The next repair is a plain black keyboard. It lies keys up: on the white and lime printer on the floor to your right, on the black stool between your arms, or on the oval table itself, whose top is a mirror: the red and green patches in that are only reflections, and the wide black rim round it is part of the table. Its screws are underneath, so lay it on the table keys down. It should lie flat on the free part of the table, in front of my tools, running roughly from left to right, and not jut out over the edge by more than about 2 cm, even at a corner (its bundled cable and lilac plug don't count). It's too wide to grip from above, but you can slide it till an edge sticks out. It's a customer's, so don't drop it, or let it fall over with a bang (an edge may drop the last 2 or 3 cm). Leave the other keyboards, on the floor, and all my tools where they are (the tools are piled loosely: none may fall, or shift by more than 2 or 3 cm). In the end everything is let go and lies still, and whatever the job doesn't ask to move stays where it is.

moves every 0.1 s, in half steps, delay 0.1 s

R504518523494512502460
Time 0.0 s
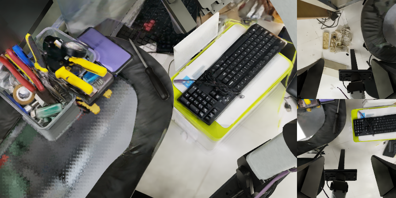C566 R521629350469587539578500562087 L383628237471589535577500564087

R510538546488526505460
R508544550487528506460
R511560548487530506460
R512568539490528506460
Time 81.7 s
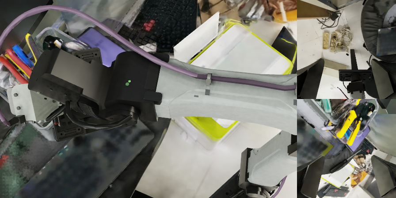C566 R469652324448575542488445583088 L383628237471589535577501564087

R535514479483502489500
R530512483487500490500
R524512488491500489500
R518510493495500491500
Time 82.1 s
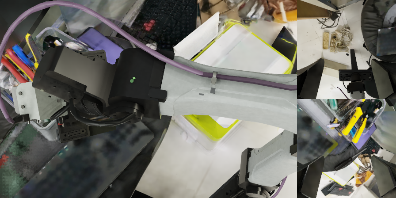C566 R471653322450578538488451586088 L383628237471589535577501564087

R510508497498500494500
R504504499
hold
hold
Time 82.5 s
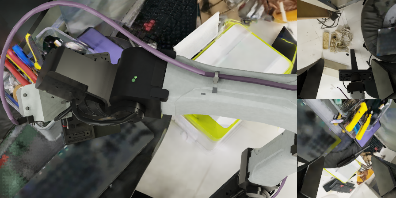C566 R473654321452580536487453587088 L383628237471589535577501564087

hold
hold
hold
hold
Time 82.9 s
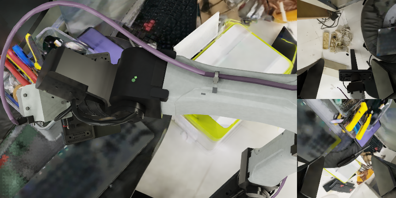C566 R473654321452580536487453587088 L383628237471589535577501564087

hold
hold
hold
hold
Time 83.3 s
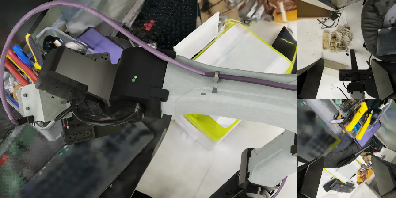C566 R473654321452580536487453587088 L383628237471589535577501564087

hold
hold
hold
hold
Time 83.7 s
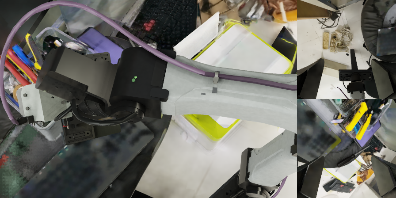C566 R473654321452580536487453587088 L383628237471589535577501564087

done
